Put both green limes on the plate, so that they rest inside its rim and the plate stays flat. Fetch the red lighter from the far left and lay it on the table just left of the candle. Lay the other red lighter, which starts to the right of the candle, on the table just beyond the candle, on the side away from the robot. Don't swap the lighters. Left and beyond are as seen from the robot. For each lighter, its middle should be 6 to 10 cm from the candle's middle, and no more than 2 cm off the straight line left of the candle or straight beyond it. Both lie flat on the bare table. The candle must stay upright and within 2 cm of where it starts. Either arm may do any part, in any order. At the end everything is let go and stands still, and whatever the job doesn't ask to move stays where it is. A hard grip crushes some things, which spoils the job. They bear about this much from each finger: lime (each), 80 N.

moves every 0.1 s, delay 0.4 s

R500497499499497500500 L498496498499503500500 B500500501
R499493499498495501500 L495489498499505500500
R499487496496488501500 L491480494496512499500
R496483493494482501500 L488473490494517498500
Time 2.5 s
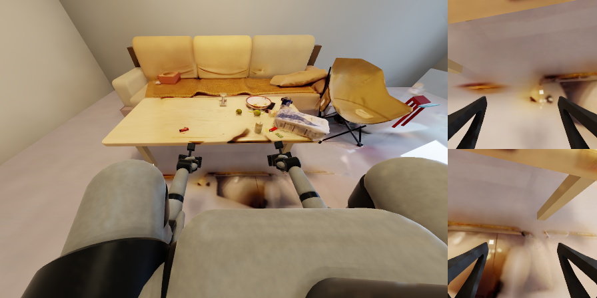C546 R585660380512568572598479504089e578604264 L446662378488569571598518499089e456605263

R499477490492477500500 L482465487492522499500
R500473490491475499500 L479461485490524500500
R501470491491474498500 L476455486490525502500
R501470490492473498500 L477453486491526503500
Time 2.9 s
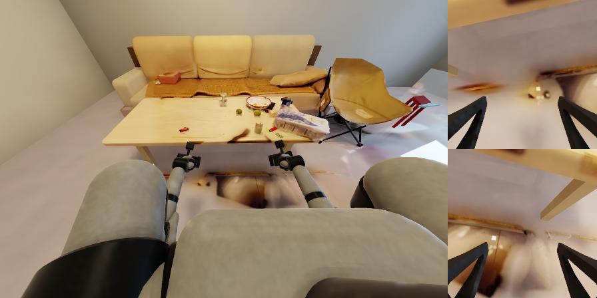C546 R585656378501572569596480520089e585600263 L446657375501574568598514483089e447601261

R501471489492473497500 L479455485491526504500
R501471490492473495500 L479456484491527505500
R500469491492473494500 L480455485491527506500
R501467492494473494500 L481455485491527506500
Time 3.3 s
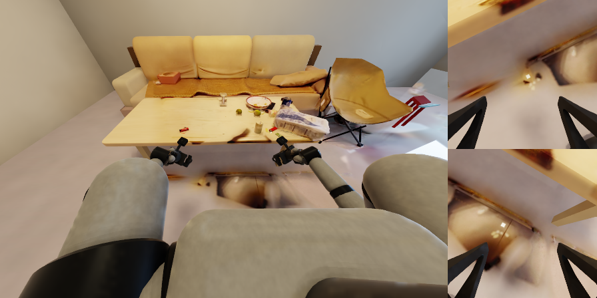C546 R584647373478581555582485555089e601589263 L439644368523583551586507450089e428587259

R503467492495473493500 L483460486492524506500
R502470490494473492500 L482465488494521507500
R501471490495473492500 L486476491496515506500
R503470491496473491500 L491484494497510504500
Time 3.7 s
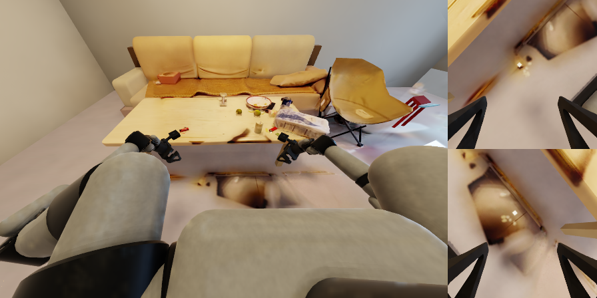C546 R583636368466588534555489583089e612573266 L433628361535589529562502421089e415568260

R503471491497473491500 L495492497498505502500
R501471490497473491500 L497497498
R502472490498473490500 L498497499
R502472490499472490500 L499497499
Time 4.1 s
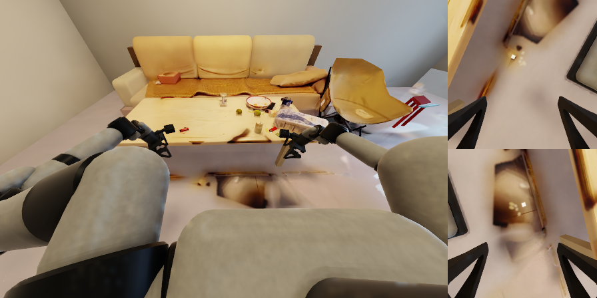C546 R583625363466593513518492598089e616561269 L428618358533593516543500410089e411556261

R502472490500472490500 L499497499
R502472490501473490500 L500497500
R501475491501476491500e501473503 L500498500
R500477492502478492500e500472502 L500498500
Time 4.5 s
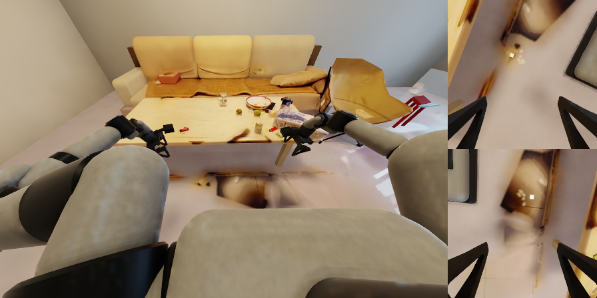C546 R583615359476597499478496597089e617552271 L427618357533593515542500409089e411555261

R501480497502484495500
R504484500502490496500
R501493499501496498500
R501498499e500492500
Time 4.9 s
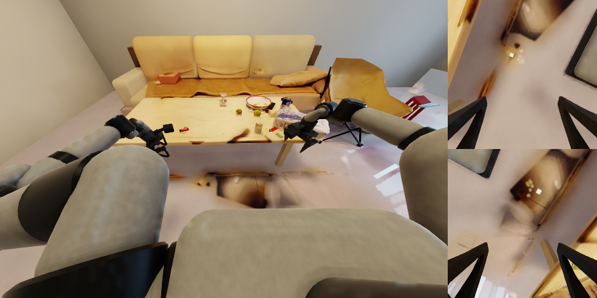C546 R582607354489599493445500583089e617546272 L427618357533593515542500409089e411555261

Re499493500
R499497502
R500497503
R500497503
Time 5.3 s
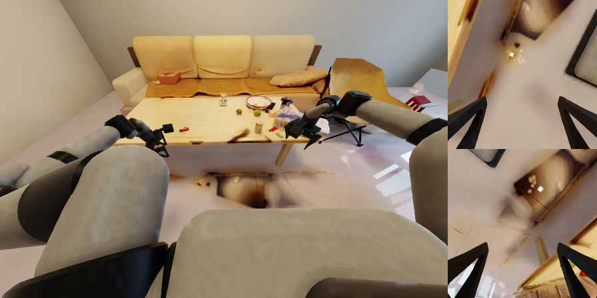C546 R583603353494600493438501579089e617542272 L427618357533593515542500409089e411555261

R500498502
R499498501
hold
hold
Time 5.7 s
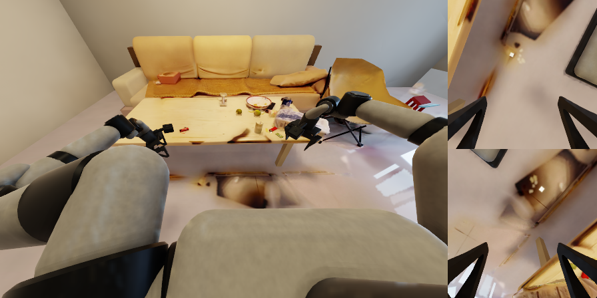C546 R583603353494600493438502579089e617541272 L427618357533593515542500409089e411555261

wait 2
B505500500
B510500500
B515500500
B518500500
B519500500
B519500500
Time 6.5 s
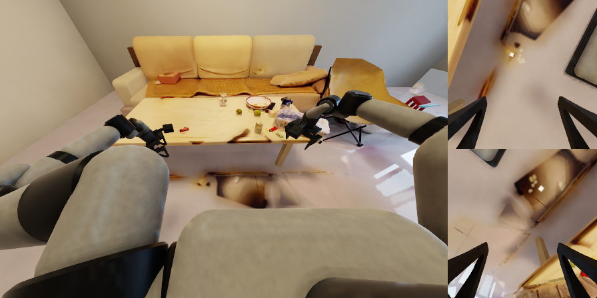C546 R583603354494600494439501579089e617540273 L427618357533593515542500409089e411555262

B519500500
B519500500
B519500500
B519500500
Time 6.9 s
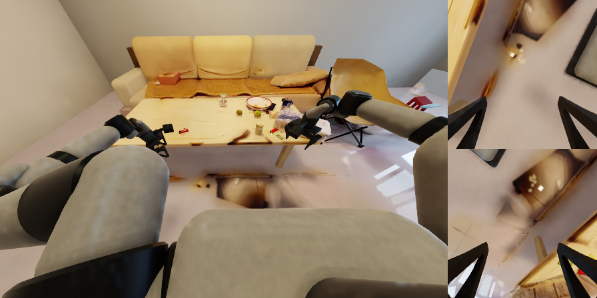C546 R586599359494600494438501579089e620537278 L429614362533593515542500409089e413551266

B519500500
B519500500
B519500500
B519500500
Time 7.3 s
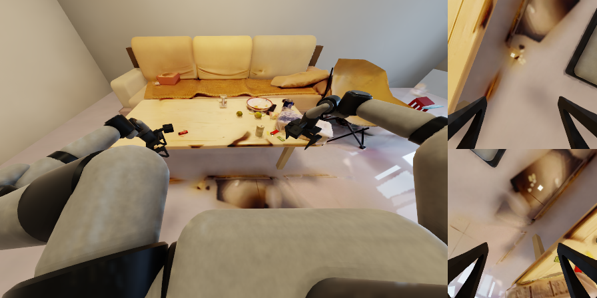C546 R582600356494600494439501579089e615537274 L425614360533593515541500409089e409551264

B519500501
B519500500
B519500500
B519500500
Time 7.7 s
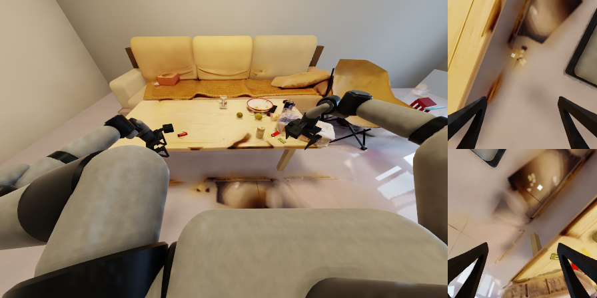C546 R581601355494600494440501580089e614538273 L425616361533593514540500409089e407552265

B519500500
B519500500
B519500500
B519500500
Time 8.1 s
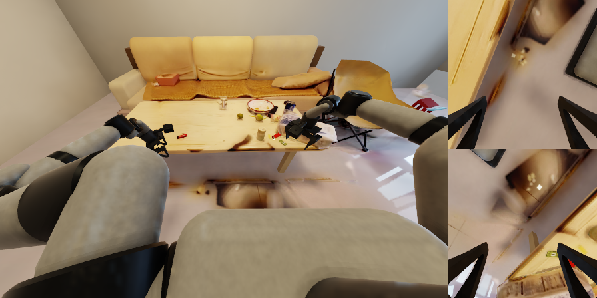C546 R586605360494600494439501579089e620543278 L430620365533593514541500409089e413557269

B519500500
B519500500
B519500500
B519500500
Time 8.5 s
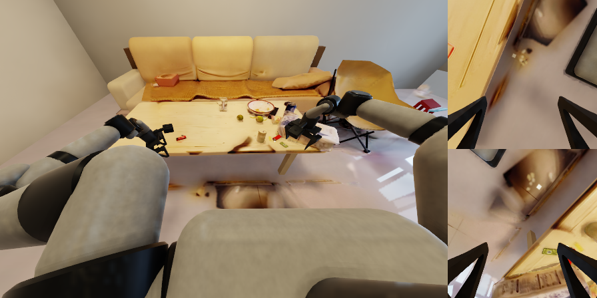C546 R585600353494600494439501579089e618537271 L429615358533593514541500409089e412552262

B519500500
B519500500
B519500500
B519500500
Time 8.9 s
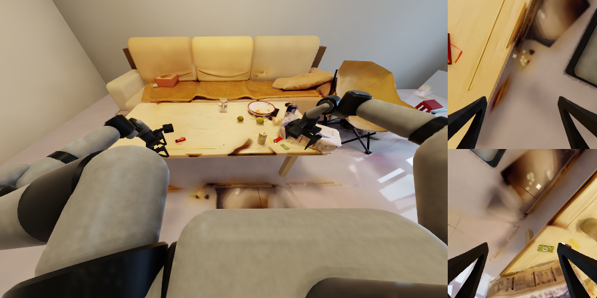C546 R584603355494600494439501579089e617540273 L428617360533593514541500409089e411554263

B519500500
B519500500
B519500500
B519500500
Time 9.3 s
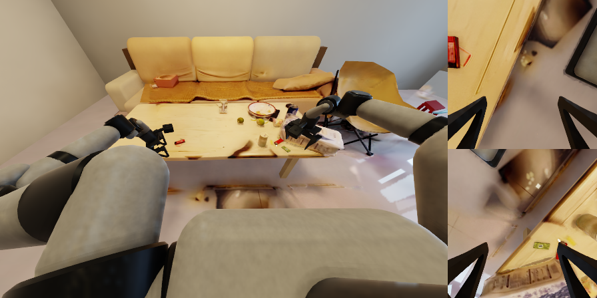C546 R580603355494600494439501579089e614540273 L424617360533593514541500409089e407554264

B519500500
B519500500
B520500500
B520500500
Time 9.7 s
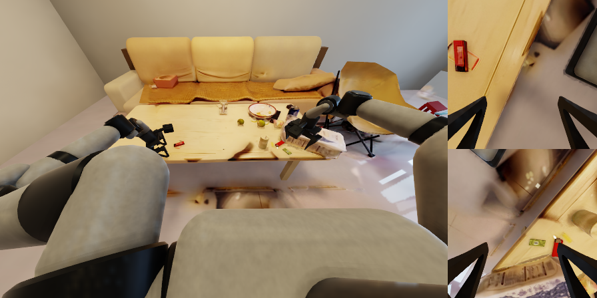C546 R580602357494600494438501578089e615539275 L424617359533593515542500409089e409554263

B520500500
B519500500
B519500500
B519500500
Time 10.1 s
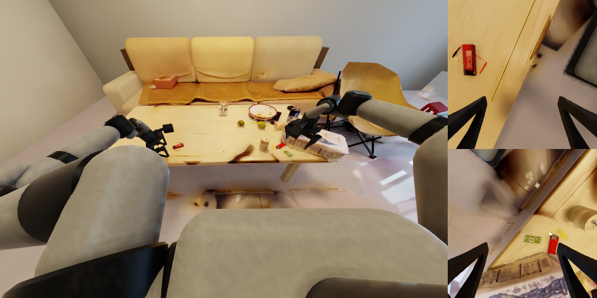C546 R583600356494600494438501579089e617538275 L426615360533593515542500409089e410552263

B519500500
B519500500
B519500500
B519500500
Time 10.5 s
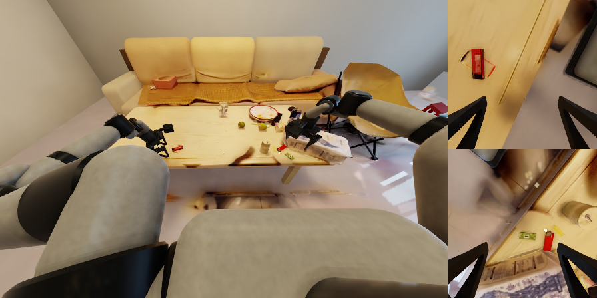C546 R582602358494600494439501579089e616540276 L426617361533593515542500409089e410554265

B519500500
B519500500
B519500500
B519500500
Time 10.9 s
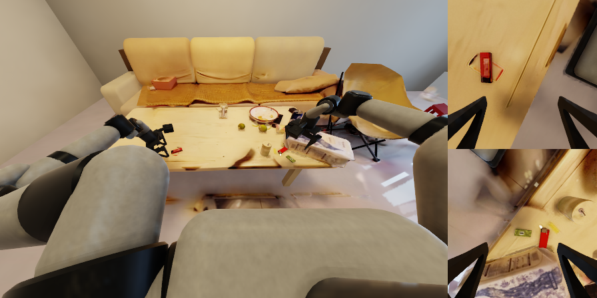C546 R586602357494600494439501579089e620539276 L430616361533593515542500409089e413553265

B519500500
B519500500
B519500500
B519500500
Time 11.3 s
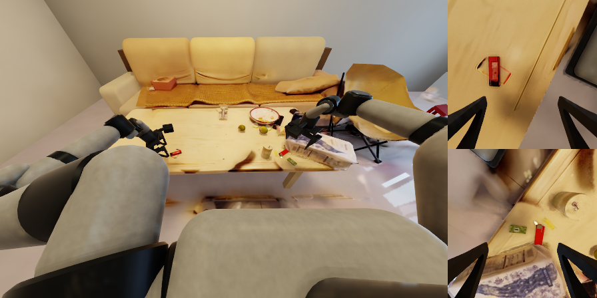C546 R583598358494600494439501579089e616536276 L426613363533593514541500409089e410550267

B519500500
B519500500
B519500500
B519500500
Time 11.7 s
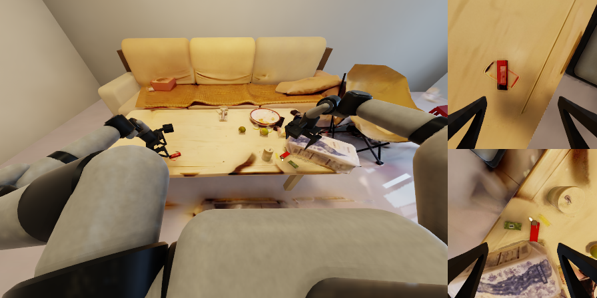C546 R584602356494600494439501579089e617540274 L427617361533593514541500409089e411554265

B519500500
B519500500
B514500500
B509500500
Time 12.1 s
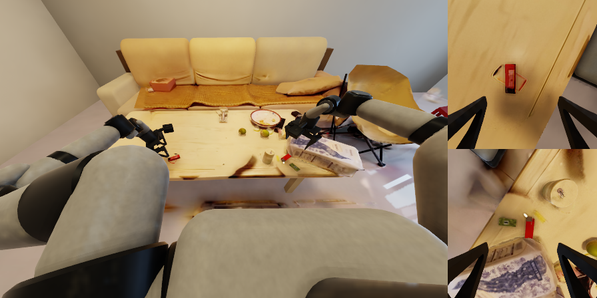C546 R581603356494600494439501579089e615541274 L425618359533593515542500409089e409555263

hold
hold
hold
hold
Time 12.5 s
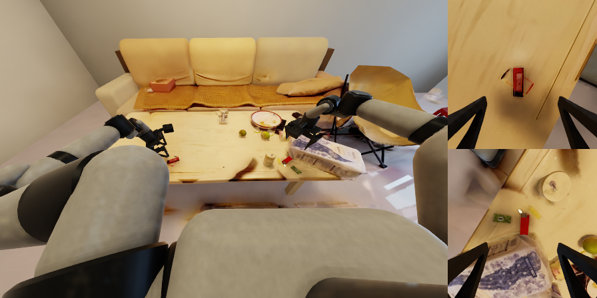C546 R582601359494600494438501579089e616538277 L425615362533593515542500409089e409552265

R500506501 L501508501500500500489
R500511501 L501516502500500500489
R501525502500501500486 L503529504501500499472
R500538501500501500486 L505538505501501499479
R499553500499501500477e494518507 L505535504500500499478
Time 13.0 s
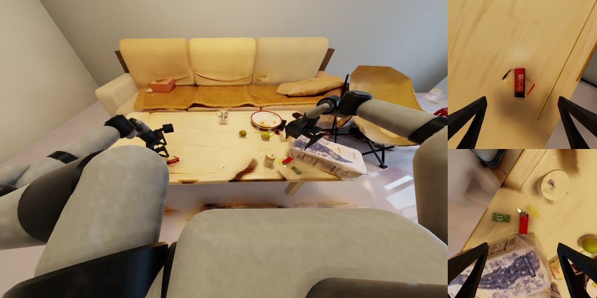C546 R582601358494600494438501579089e616539277 L425616361532594515542500409085e410554266

R497561499499502500486e491523509 L505527503500500499491
R497553502500502500481 L503512504502500500494
R496543503500501501490 L501503504
R497530502500500501490 L501500503
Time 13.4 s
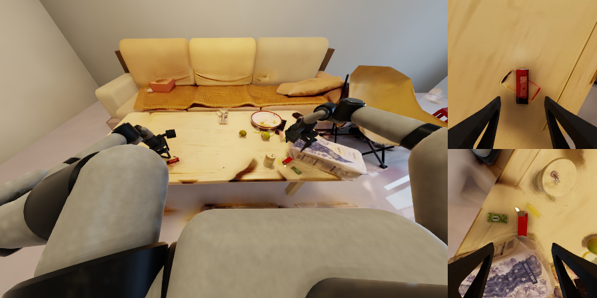C546 R583613359494600495440500580068e614544278 L426628362533594513541499409051e412559267

R498521501 L500500502
R497510501 L500500502
R498503502 L500500502
R498500502
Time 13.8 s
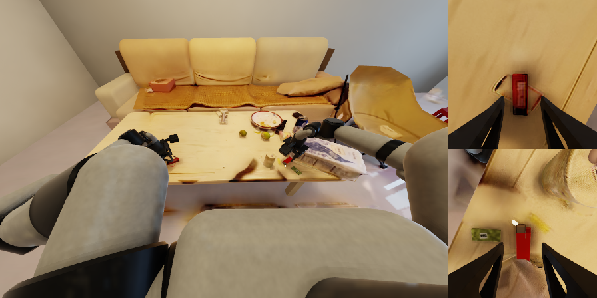C546 R583631359494600494442501582048e612551280 L426631362533593514540499409045e413562268

R498500502
R498500502
R498500502
R499499501
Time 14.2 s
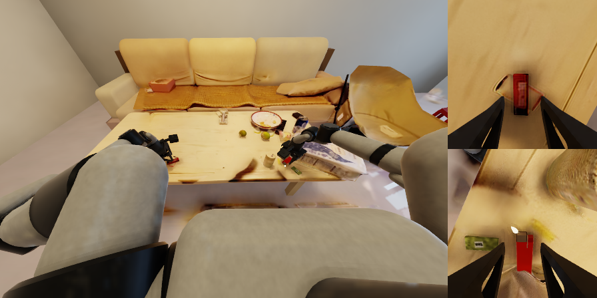C546 R583634359493600494442501582045e611554280 L426631363533593514541500409045e413562268

hold
hold
R500504500 L500503501
R499508500 L500507501
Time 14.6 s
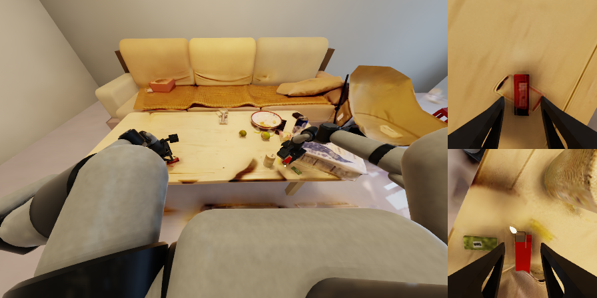C546 R582634359493600494442501581045e611554281 L426631363533593515541500409045e413562268

R497513499 L500512500
R497517497 L499515500
R498514497 L500518499
R498510497 L501518499
R498505498500500500471 L501512499
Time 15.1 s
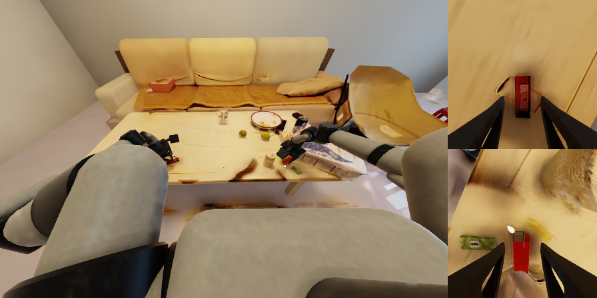C546 R582636360494600495442500581045e610555281 L426633364532593516540501409045e414563268

R499503498500500500471 L501506499
R500502498499501500483 L500502499499499500469
R501502498499501500493 L499502499499499500469
R500502498499501500493 L499502499499499500482
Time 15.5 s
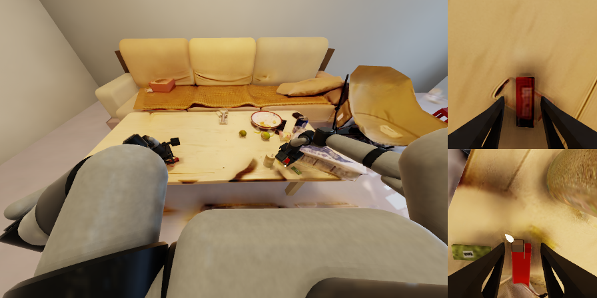C546 R582639360494600495442500581034e609557281 L426639364533593515541501409045e415566269

R499502498499500500493 L499502499499499500494
R500502498 L499502498499500500494
L499502498499500500494
R500496499 L499501499499500500504
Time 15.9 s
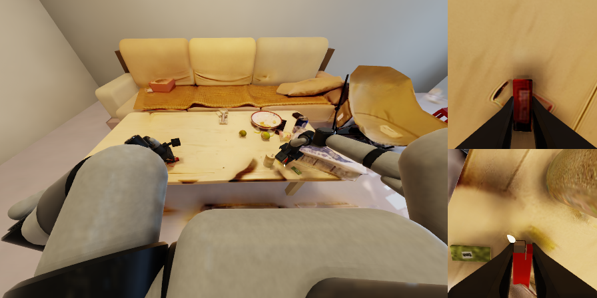C546 R582639360493600495442500581024e609557281 L427639364533593516541501409021e416566269

R500492499 L499501498
R497483502500502500490 L500496498
R496476505500504499490 L500490498
R487472514500509499504 L506480499500502500500
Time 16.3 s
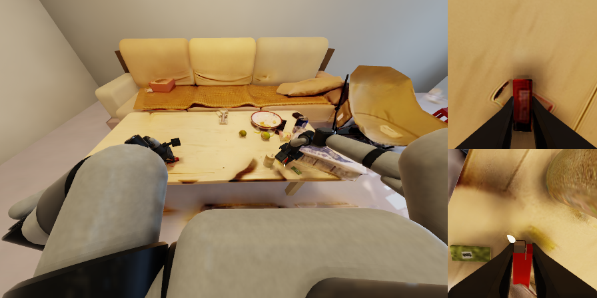C546 R582639360493600495442500581024e610557281 L426639364533593516541501409021e416566269

R479474521500513499500 L513470500500504500500
R465483528500517500490 L529468500500509500500
R453490533500520501490 L540467501501513500500
R455494531500518501504 L557474501501517500500
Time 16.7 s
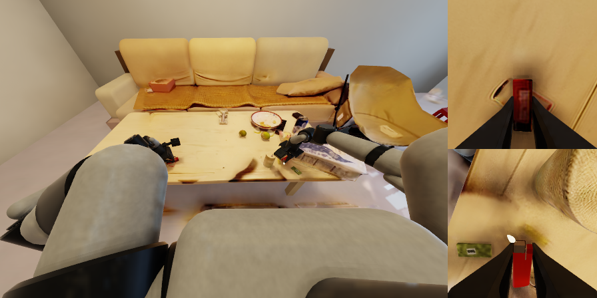C546 R580632362494600495449501586024e609556283 L427637363533593515541500409021e415565269

R462495527500516501500e471502527 L563480501500519500500
R475496520501511500490e479495520 L570482502501521499500
R484494516502507500490 L573479503502521498500
R492494509501503500504 L565479504502519499500
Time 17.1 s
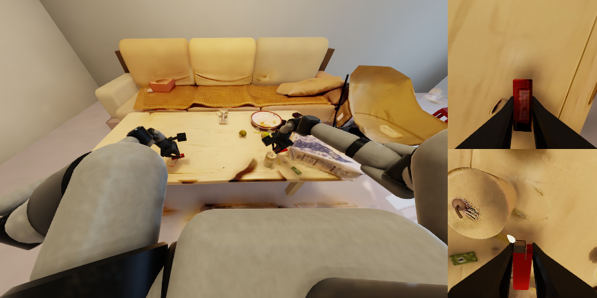C546 R565628373492600497474500596024e602558290 L441627363534594509526500403021e415562271

R498498503 L557481504502517499500
R501499501500500499490 L541485504502513499500
R502499501e500491502 L527488503501508499500e507492513
R502499501501500499504e500491502 L511493502501504500500e502490508
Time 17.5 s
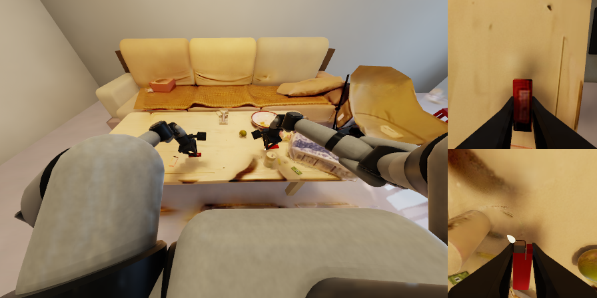C546 R560632378491600498486500599024e597563295 L469628362536593498500498400021e421567277

R501497502 L503493503
R502497502500500500490 L501494504
R502498501 L501495503
R500498501501500500504 L501495503
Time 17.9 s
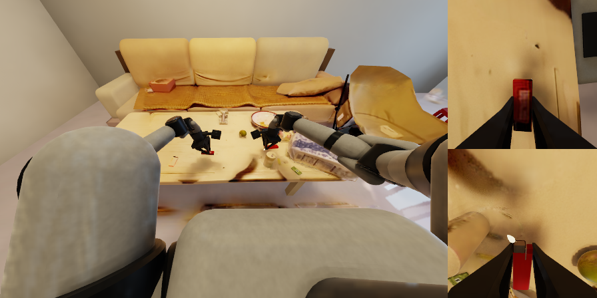C546 R560633378492600498485501599024e596562295 L482625362535593494487498401021e425567282

L500495503
R501501499500500500490 L500496502
L500497501
R500501499500500500504
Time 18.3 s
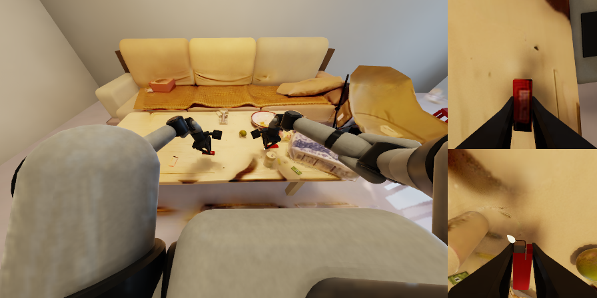C546 R560632378492600499486500599024e596561296 L482625362535593494487499401021e425567283

hold
R500501499499500500490
hold
R499500500500500500504
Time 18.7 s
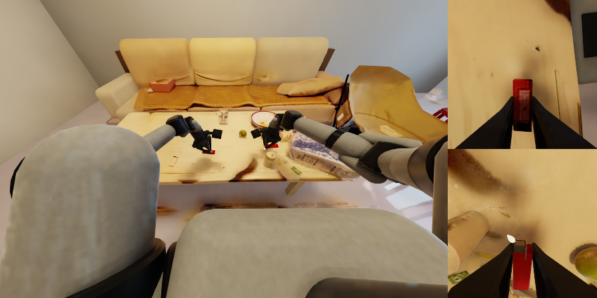C546 R560631378492600499486500599024e597561296 L482624362536593495487500401021e425566283

hold
R499500499500500500490
R499505499
R498510498500500500504
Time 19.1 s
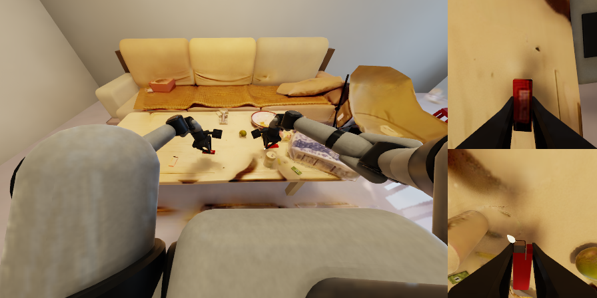C546 R561632378492600499486500599024e597561296 L482624363536593495487500401021e425566283

R498518498
R497526496500500500490
R498528496 Le499492503
R497524498500499500504 Le499491503
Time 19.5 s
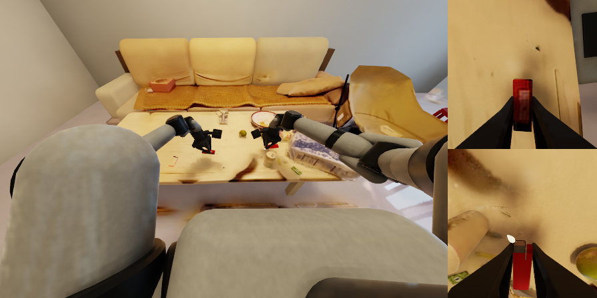C546 R560632378492600499486500599024e596562296 L482624363536593495487500401021e425566283

R498514501
R497507502501499500490 L498503500
R498502502501499500514 L499503499
R499501502501499500513 L500502499
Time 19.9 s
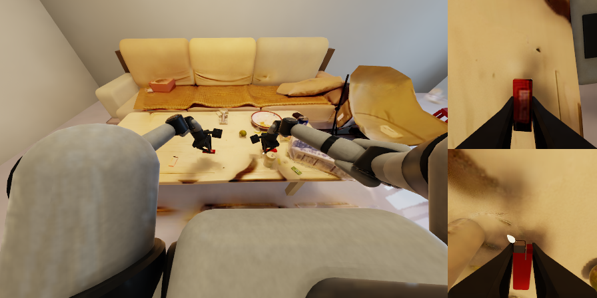C546 R560642377492600498487501599024e595565295 L483623363536593496486501401021e425565283

R500500502501499500510
hold
hold
hold
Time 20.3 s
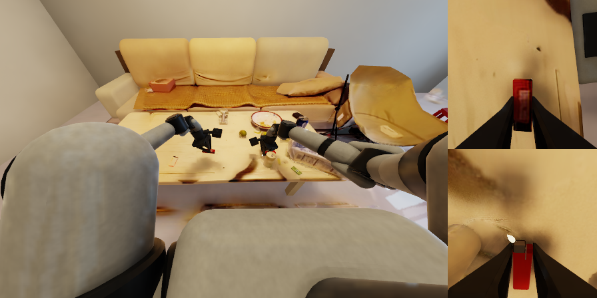C546 R559644377492600498486501599034e594566296 L482623363536593496486501401021e425564284

R500495501
R499489501
R501475500 L505498500
R503464499 L510498500
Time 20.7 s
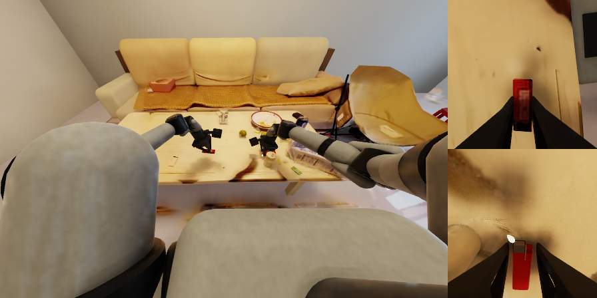C546 R560644377492600498485500599035e594566296 L482624363536593495487500401021e425564284

R511455497500505501505 L526498500
R516456491499509503505e522469491 L540497500e515501515
R528462483499515505512e529470481 L558498500e524505521
R538465480500520506510 L565496502
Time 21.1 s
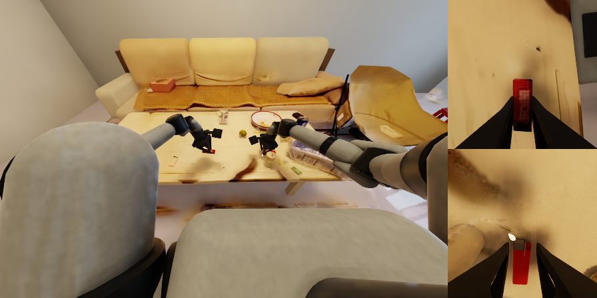C546 R559636377491600499485499599035e597563295 L482624363536593495487500401021e426564285

R544471475500524509517 L569498503
R547476471500526510513 L571500500
R547481470501526509518 L571500501
R546483470502525508512 L571499501
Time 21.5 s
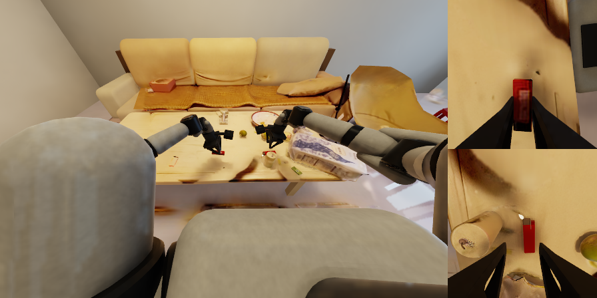C546 R565620372483599501502499600046e606553288 L501624362535594495487500401021e433566291

R537493475501519506512 L563497500
R531502479500515504507 L556497499
R517508486500509503505 L539497501
R508509492500504501500 L526498501
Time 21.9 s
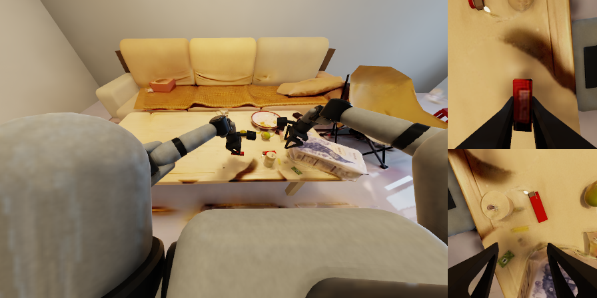C546 R580610362470594513536499593068e618544274 L526626362535594495487499401021e449570299

R502504498 L512497501
L504499501
R499498500 L502498500
L502498501
